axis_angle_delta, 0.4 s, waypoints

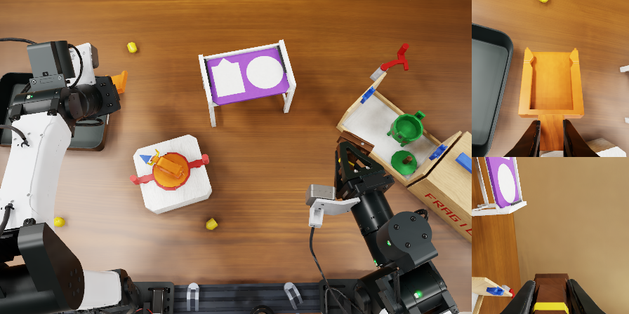R 243 -167 249, 95 28 -13, 15 -6 99, 25. L 399 276 165, 53 -14 -84, 12 -96 23, 17. Camera 29 22 903, 30 0 -95, -1 -100 0

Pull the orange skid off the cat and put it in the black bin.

right position: 0.0 0.0 0.0; rotation: -0.43 0.90 -0.04 0.1; gripper: 0.7
left position: 1.2 4.3 -2.4; rotation: 0.04 0.32 0.95 31.0; gripper: 0.0
